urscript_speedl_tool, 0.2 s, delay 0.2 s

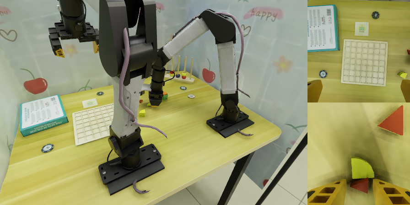R 1 460 683, -13 99 6, -5 -7 100, 31. L -250 163 552, -25 88 40, 87 2 50, 94. Camera 474, 0 56 83, 100 0 0

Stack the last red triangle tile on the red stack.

speedl(in_tool([0.000, 0.000, 0.000, 0.00, 0.00, 0.00]), a=5) # right
rq_move(215) # right
speedl(in_tool([0.000, 0.000, 0.000, 0.00, 0.00, 0.00]), a=5) # left
rq_move(0) # left
